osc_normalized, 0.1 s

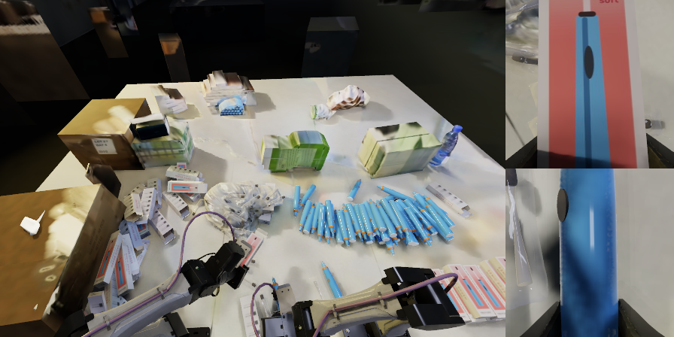R 41 -31 43, 29 9 -95, 19 -98 -3, 28. L 190 114 119, 46 -33 -83, -61 -79 -3, 49. Camera -98 61 882, 70 -2 -71, -5 -100 -2

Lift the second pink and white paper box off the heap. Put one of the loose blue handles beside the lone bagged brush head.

[0.001, 0.003, -0.010, 0.001, -0.001, -0.004, 0.46, -0.006, -0.013, -0.003, 0.005, -0.005, -0.024, 0.02]
